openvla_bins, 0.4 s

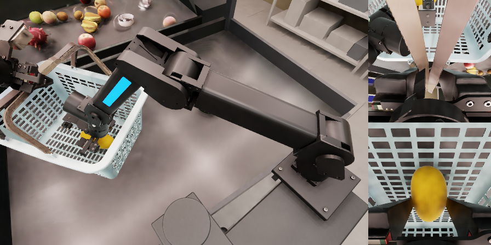R -300 56 684, -43 39 81, -31 78 -54, 54. L -339 -103 476, 20 -4 98, -95 -25 18, 27. Camera 704, 0 -57 -82

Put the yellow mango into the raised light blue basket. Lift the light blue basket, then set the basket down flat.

127 127 127 128 128 128 43 127 128 128 128 128 128 0
